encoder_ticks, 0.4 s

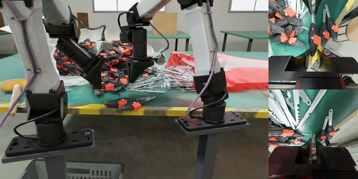R joints 26 109 81 -68 -3 100, 281 -45 68, -12 1 -99, -96 -27 11, 12. L joints -11 77 43 -34 40 54, 240 96 74, 16 -68 -72, -96 -28 5, 29. Camera -462 124 316, 91 -22 -36, -23 -97 0
2342,3288,2975,1271,2011,3187,12,1926,2928,2534,1665,2498,2663,29

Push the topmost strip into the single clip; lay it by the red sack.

2343,3288,2977,1267,2011,3190,0,1926,2928,2534,1665,2498,2663,44
